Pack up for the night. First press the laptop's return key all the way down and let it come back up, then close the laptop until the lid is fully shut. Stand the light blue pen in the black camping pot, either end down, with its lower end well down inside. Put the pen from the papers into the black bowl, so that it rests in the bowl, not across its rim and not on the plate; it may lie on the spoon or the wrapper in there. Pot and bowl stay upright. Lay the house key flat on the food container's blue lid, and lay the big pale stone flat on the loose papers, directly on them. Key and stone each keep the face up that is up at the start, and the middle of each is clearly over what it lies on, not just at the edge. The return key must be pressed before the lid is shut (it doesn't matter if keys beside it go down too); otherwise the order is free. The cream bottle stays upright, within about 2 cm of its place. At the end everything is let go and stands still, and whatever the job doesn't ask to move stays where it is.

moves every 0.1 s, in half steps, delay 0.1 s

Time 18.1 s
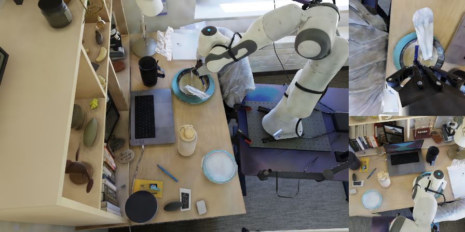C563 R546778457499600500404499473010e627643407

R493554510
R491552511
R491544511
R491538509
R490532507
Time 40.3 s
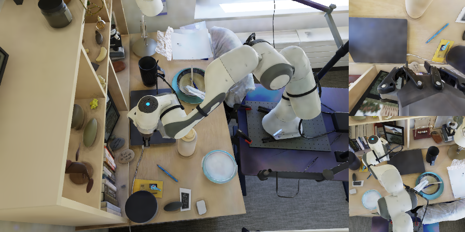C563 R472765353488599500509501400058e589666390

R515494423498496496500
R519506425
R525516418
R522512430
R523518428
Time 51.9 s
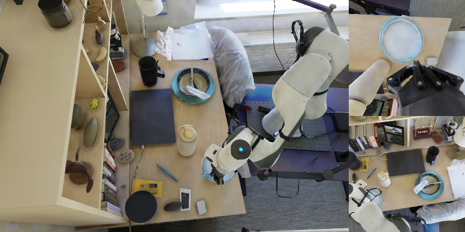C563 R552773316489599498510499400007e632642380

R589506576
R583506571
R564500556500494502494
R549508545500494502494
R538516536
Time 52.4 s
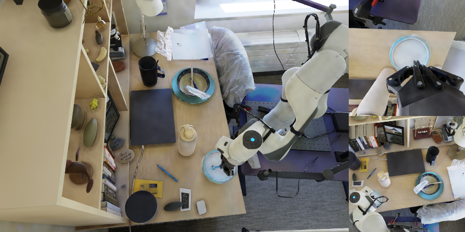C563 R564776325489599498510499400007e642639383

R532524530
R528524526
R521522521
R517522517
R513522515
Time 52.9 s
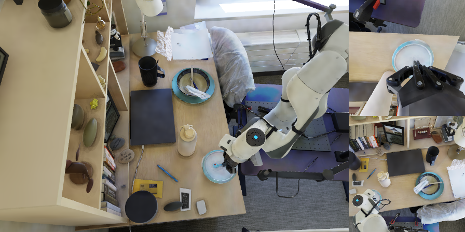C563 R567780328488599498510499401007e643639383

R511520513
R509520515
R507520516
R507516516
R509510513
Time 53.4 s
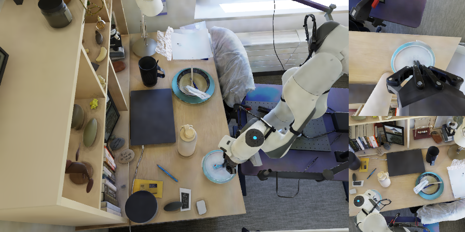C563 R568783328489599497512498401007e640639383

R509506513
R509502513
R509500513
R509500513
R509500513
R507500514
R507500514
R507500514
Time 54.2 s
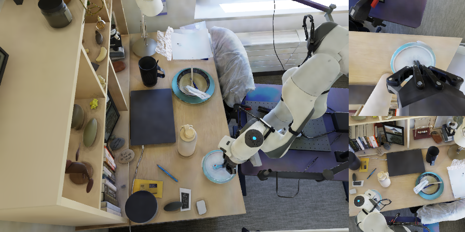C563 R568784328489599497512498401007e639640382

R507500514
R507500514
R507498512
R505496508
R502494506
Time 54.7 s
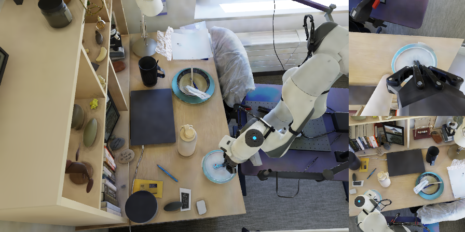C563 R569785329489599498512499401007e639640382

R500494504
R498494504
R498494502
R500494502
R500494502
R500494502
R500494502
R500494502
R500494502
R500496502
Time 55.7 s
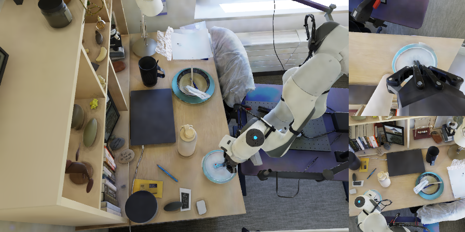C563 R569784329488599498512499401007e640640382

hold
hold
hold
hold
R502500500502500500515
R500500500502500500515
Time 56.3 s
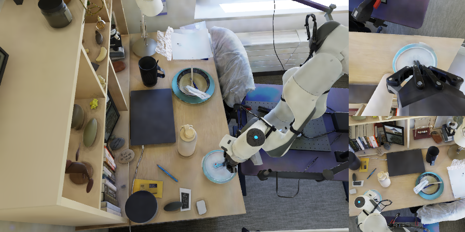C563 R569784329488599498512499401007e641639383

R500500500502500500514
R500500502500500500505
R498480500
R494460498500502498500
R477442483500504496500
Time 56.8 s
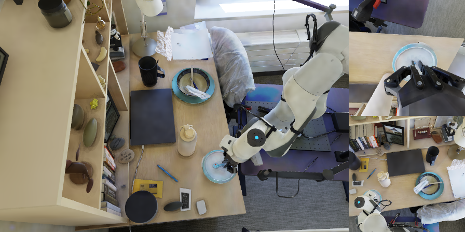C563 R568783329487599498512500401021e642639383

R460430468499506492500
R443436452497506490500
R434448442497508486500
R432464440497508484500
R426478441495512480507
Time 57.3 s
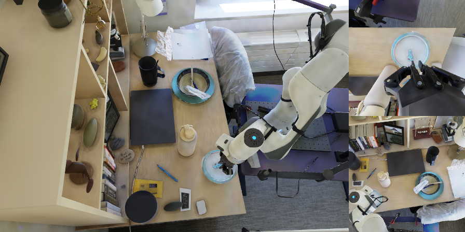C563 R560771324487599499506500400021e644639383

R420488441495516478507
R414492443495516478505
R406498448494518476500
R403502452494520476500
R399504456494520476500
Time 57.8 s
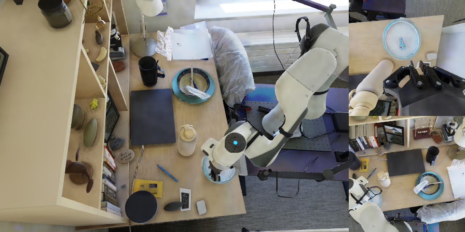C563 R546765316493600497497497400028e632641381

R395512463494522476500
R394516469494522474500
R394520473494522474500
R392526479494524474508
R395530481494524474508
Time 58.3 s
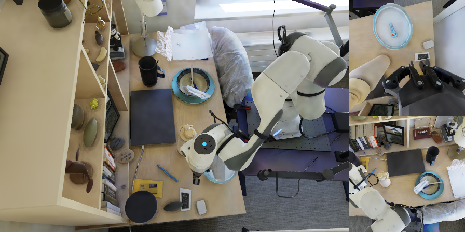C563 R528763312502600494483494402029e615648379

R395534485494526472506
R399540492492526472500
R402546500490526473500
R404552506490526473500
R411558516490526473500
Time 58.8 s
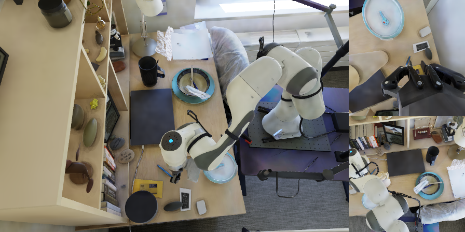C563 R510766314511599490467494406036e599659378

R419562523490526473500
R426566529490526473500
R434570536490526475500
R441572542490524475500
R449572543490522477500
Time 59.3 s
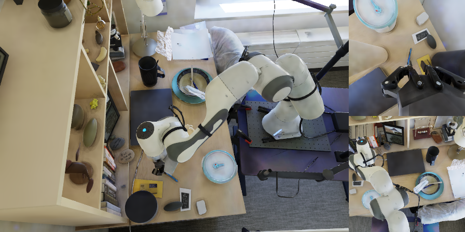C563 R496774322520597484451496413036e586671380

R456568539493520478500
R464560530493516480500
R471552522493514484500
R477546514493510486500
R486536505495508488500
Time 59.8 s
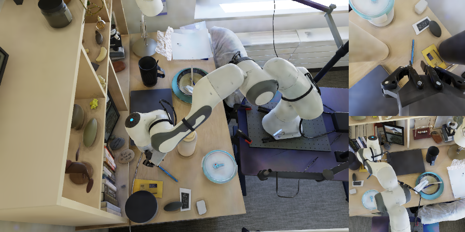C563 R488783332526594478441498419036e579682383

R490534503495506488500
R494532500495506488500
R494532502495504488500
R494532504495504488500
R494532504495504490500
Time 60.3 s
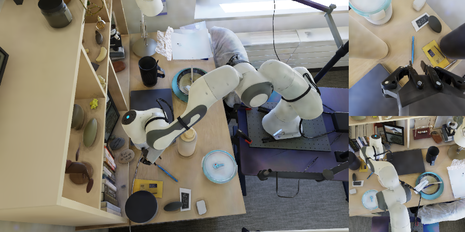C563 R485785334528593476438499422036e577687384

R496534504495506490500
R498532502495504490500
R502528498497502490500
R504524494497502492500
R505522492497500492500
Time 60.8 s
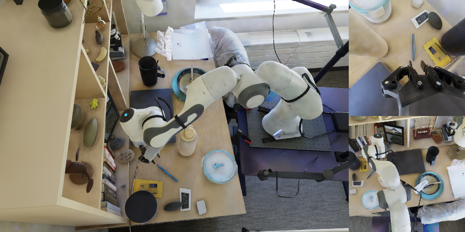C563 R484787337528593475436499423036e575690385

R507522492497500492500
R507522492497500492500
R507524492497500492500
R507524492497500492500
R507524490497500492500
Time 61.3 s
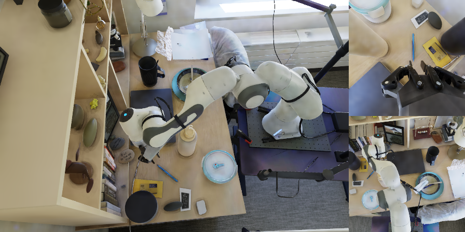C563 R483787337528593475436499424036e575690385

R507522490497500492500
R509522489497500492500
R509522489498500494500
R509522489498500494500
R509522489498500494500
R509522489498500494500
R509522489498500494500
R509522489498500494500
